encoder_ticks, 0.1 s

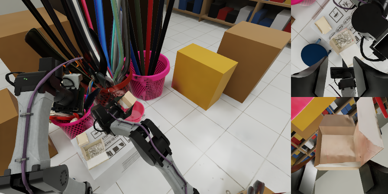R joints 52 133 98 1 70 -109, 458 86 177, 91 -36 -19, 40 68 62, 72. L joints 11 85 111 -88 6 10, 274 263 310, 47 -1 -88, -1 -100 1, 46. Camera -96 -39 796, 69 3 -72, 3 -100 0
2639,3556,3158,2063,2849,808,72,2175,3019,3307,1052,2117,2167,46

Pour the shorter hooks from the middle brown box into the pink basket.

2638,3559,3144,2070,2857,811,68,2175,3019,3307,1052,2117,2167,48
